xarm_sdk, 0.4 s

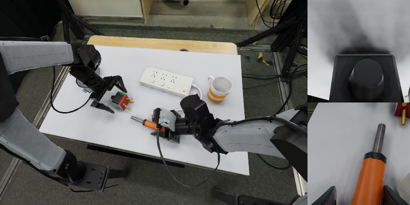R 198 71 17, -5 87 -48, 100 5 -1, 45. L 278 238 37, -15 -52 -84, 97 -25 -1, 98. Camera 53 1 551, 41 16 -90, 18 -98 -9
right.set_servo_cartesian([197.7, 71.4, 17.2, -178.4, -61.0, 91.2])
right.set_gripper_position(388)
left.set_servo_cartesian([278.5, 238.5, 36.6, -179.1, 32.8, 75.9])
left.set_gripper_position(850)

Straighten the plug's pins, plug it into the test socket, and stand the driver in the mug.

right.set_servo_cartesian([200.3, 83.9, 16.8, -179.5, -61.6, 91.4])
right.set_gripper_position(382)
left.set_servo_cartesian([283.5, 233.9, 26.8, -180.1, 32.8, 75.8])
